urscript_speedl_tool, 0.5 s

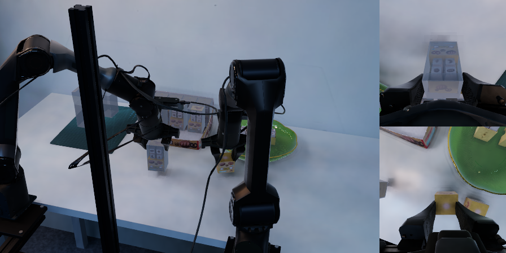R 99 736 1040, -3 97 23, 99 1 12, 39. L -92 698 1054, 10 91 40, -98 2 20, 51. Camera 803, 0 52 86, 100 0 0

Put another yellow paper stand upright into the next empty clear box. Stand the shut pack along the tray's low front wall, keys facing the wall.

speedl(in_tool([0.013, -0.086, -0.104, 0.10, 0.29, -0.20]), a=5) # right
rq_move(181) # right
speedl(in_tool([-0.132, 0.053, 0.030, 0.03, 0.01, -0.01]), a=5) # left
rq_move(151) # left
